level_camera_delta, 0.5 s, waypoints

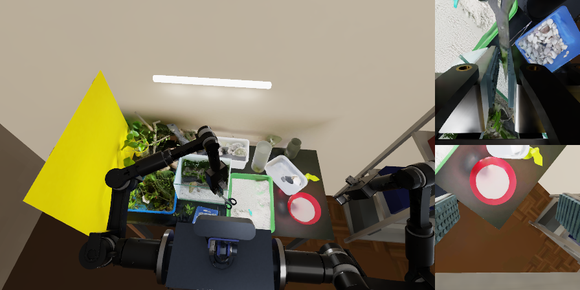R 540 890 384, 2 95 30, 80 -20 57, 84. L 26 1055 444, 11 98 -13, -78 0 -63, 8. Camera 1315, 1 82 57, 100 -1 0

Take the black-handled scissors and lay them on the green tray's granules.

R500500500500500500500 L560458497494482496493
